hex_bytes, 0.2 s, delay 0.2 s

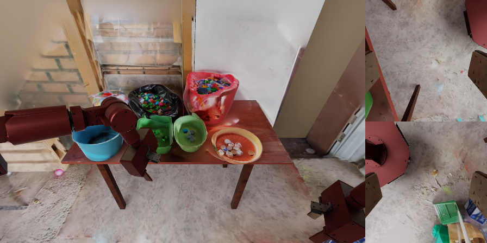R 387 580 206, -27 96 -4, 49 17 86, 74. L -117 530 384, 25 97 2, -27 9 -96, 74. Base. Head 0 38. Camera 710, -1 63 78, 100 2 0

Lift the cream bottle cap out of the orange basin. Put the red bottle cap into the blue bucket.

80080080080080080000080080080080080080000087B82A7F6800800
